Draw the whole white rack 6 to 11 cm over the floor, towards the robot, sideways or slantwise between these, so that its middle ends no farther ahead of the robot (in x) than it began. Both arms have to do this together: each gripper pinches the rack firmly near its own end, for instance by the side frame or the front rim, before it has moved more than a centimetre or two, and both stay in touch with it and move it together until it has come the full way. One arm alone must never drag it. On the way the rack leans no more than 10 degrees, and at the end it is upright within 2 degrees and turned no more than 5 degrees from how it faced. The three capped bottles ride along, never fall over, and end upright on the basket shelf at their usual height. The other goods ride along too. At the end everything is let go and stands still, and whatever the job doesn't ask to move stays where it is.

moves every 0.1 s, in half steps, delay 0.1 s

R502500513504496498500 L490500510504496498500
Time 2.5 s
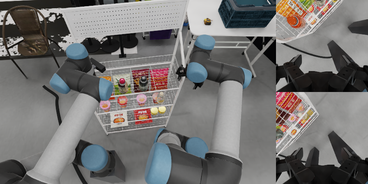C560 R565695375499600497578500438085 L440694364500600499578499438085

R504498528507490498500 L481500521507490498500
R507498561515478495491 L457500547515478495491
R509498582521470495491 L440502562521470495491
R510500607529462492484 L420502581528462493485
R513500616531460493493 L416506585528460493493
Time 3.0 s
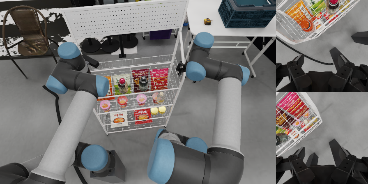C560 R567694386501600508586503449076 L432694373502599510586503449076

R510504621532456492486 L413510591529458492486
R512508620532456492492 L414514592529456492492
R509514620532456492485 L416518591531456490485
R509520620531458490492 L417522592531456490492
R506530612529460492486 L424530588528460490487
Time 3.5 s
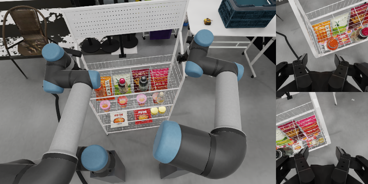C560 R570695414501594535598506481058 L413694395501594535598506481057

R504536605528462493493 L431538583527462492493
R502544583524466495493 L446546570522466493493
R500546568520470494500 L458548560520470494500
R499542540513480495500 L477542539513480495500
R498534526508486497500 L487536523508486497500
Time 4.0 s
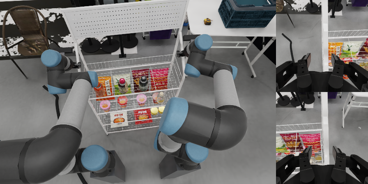C560 R570702434494585553600501509047 L401701412494585553600501509047

R498522509503494500500 L496522504503494500500
R499514501 L499514499
R500508497 L500508494
R500508497 L501508496
R500506497 L500508497
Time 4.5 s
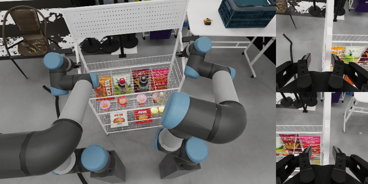C560 R570704437493583555599500513047 L400704414493583555599500513047

R500506497 L500504497
R499506499 L500504497
R499504499
R499504499
R500504497
R499504499
R499504499
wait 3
R506512505 L509510508
R512520514 L518520516
R515534522 L524532525
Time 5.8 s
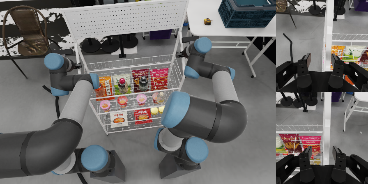C560 R571706437493583555599500513047 L400706415493583555599500513047

R514538526 L522538529
R507536525500500500489 L515538528499500499490
R504530523500500500489 L509534522499500499490
R501520514500500500479 L503522514500500500480
R502514510500500500489 L500512511500500500488
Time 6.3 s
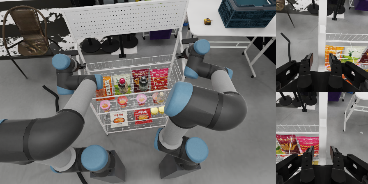C560 R573713442493584554599500513036 L404713420493584554599500513037

R500504506500500500490 L500506506500500500490
L502504504
hold
hold
hold
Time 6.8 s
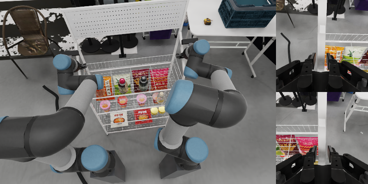C560 R573714443493584554599500513026 L404714420493584554599500513026

R499498499
R498496496
R500496497500500500495 L500498503500500500495
R500498497500500500495 L500498503500500500495
R499498499500500500490 L500498500500500500490
R499498499500500500495 L500500500500500500495
R501498499500500500495 L500498500500500500495
hold
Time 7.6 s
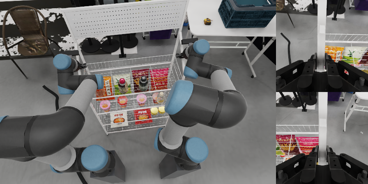C560 R573714443493584554599500513016 L404714421493584554599500513016

R500498500501500501484 L500498500500500500484
R499498499500500500485 L500498500500500500485
R499498499500500500485 L500498500501500499485
hold
hold
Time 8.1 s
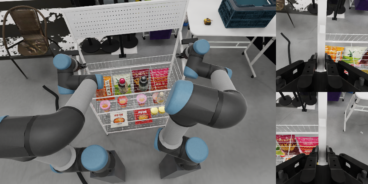C560 R573714443493584554599500513015 L404714421493584554599500513015

R497498497 L499498499
R497498497 L496500499
R494498497 L496500499
R494498497501500501514 L496500499501500501514
R496498499 L496500499
R496498499 L496498499
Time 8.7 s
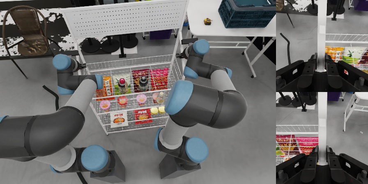C560 R572714443493584554599500513018 L404714421493583555599500513018

R496498499500500500495 L497500497500500500494
R497498497500500500488 L497500497500500500488
R497498497500500500488 L497500497500500500489
hold
hold
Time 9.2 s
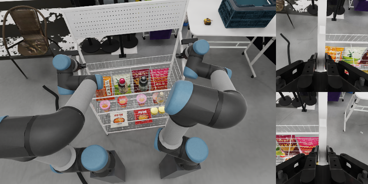C560 R572714443493584554599500513017 L404714421493583555599500513016

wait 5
R496498499
R494498497 L496500499
R491498498 L491500498
R487500496 L490500496
R484500496 L487500496
R483500495 L484502496
R479498494 L481502496
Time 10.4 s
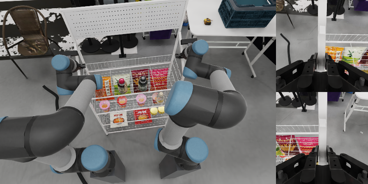C560 R571714443493584555599500512016 L402714420494583555599500512016

R477498492 L480502495
R477500492 L480502495
R477500492 L479502497
R477500492 L479502497
R477500492 L479502497
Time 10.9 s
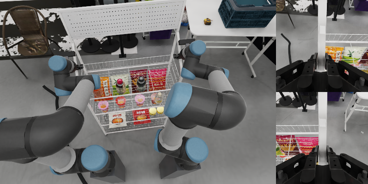C560 R568714442493584555599500512016 L399714419494583555599499512016

R477500492 L479502497
R477498492 L479502497
R477498492 L479502497
R477498492 L480502498
R477500492 L480502498
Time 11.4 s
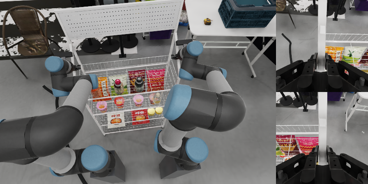C560 R564714441493584554599500512016 L395714418494583555599499512016

R477500492 L479502497
R477500492 L479502497
R477500492 L479502497
R477500492 L479502499
R477498492 L479502499
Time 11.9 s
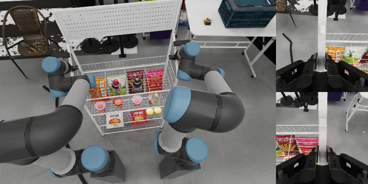C560 R561714440493584555599500512016 L392714417494583555599499512016

R477498492 L477502498
R477498492 L479502497
R477500492 L479502497
R477500492 L480502498
R479500494 L480502498
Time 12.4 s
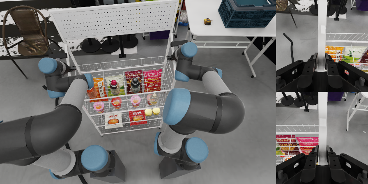C560 R557714439493584554599500512016 L388715416494583555599500512016

R481498494 L483502498
R484498494 L484502499
R486500495 L487502499
R488500495 L489502500
R490500496 L492502500
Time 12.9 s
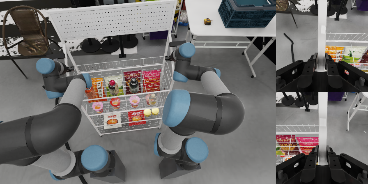C560 R554714438493584555599500512016 L386715416494583555599499512016

R493500496500498500518 L494502500499498501518
R494500497500498500518 L496502502499498501518
R494500497500498500517 L496502502499498501517
R494500497500500500505 L499500501500500500505
R497500497
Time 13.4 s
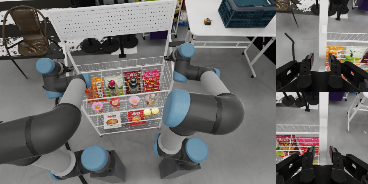C560 R554714438493584555599500513034 L385715415493583555599500513034

hold
hold
hold
hold
R501492496500500500513 L501496499500500500513
R501488493500500500513 L501490496500500500513
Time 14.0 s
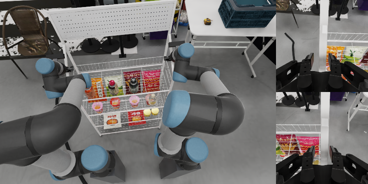C560 R553714438493584554599500513034 L385715415493583555599500513034

R502474483500500500525 L502474486500500500525
R505464477501500501513 L503464479500500500513
R506450467501500501525 L504448469500500500524
R506444464500500500514 L506442464500500500513
R506442462500500500525 L506436462500500500526
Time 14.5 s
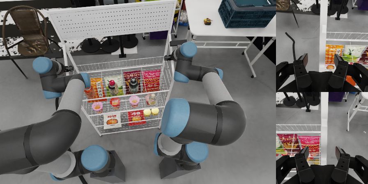C560 R554707433493583555599500513066 L385708411493584554599500513063

R507442463500500500514 L506440464500500500518
R507450469500500500512 L504448469503500500513
R505456474 L503454473
R504470484 L501468482
R502478489 L501478487
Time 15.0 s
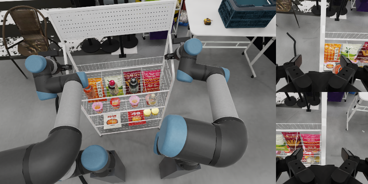C560 R555697426493584554599500513085 L386697404493583555599500513085

R504488496 L501490496
R501492499 L503492497
R501496501 L500496500
L500496500
R501496501
R501496501
hold
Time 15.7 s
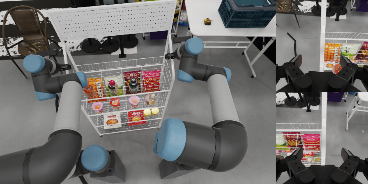C560 R555695425493584554599500513085 L386695403493583555599500513085

hold
hold
hold
hold
hold
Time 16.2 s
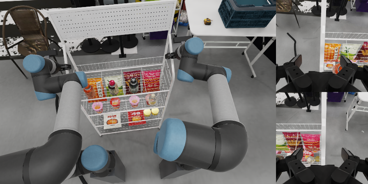C560 R555694425493584554599500513085 L386695403493583555599500513085

hold
hold
hold
hold
hold
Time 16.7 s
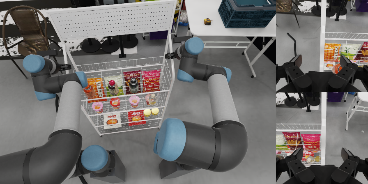C560 R555694425493584554599500513085 L386695403493583555599500513085

hold
hold
hold
hold
hold
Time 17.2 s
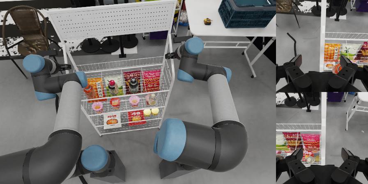C560 R555694425493584554599500513085 L386695403493583555599500513085

done
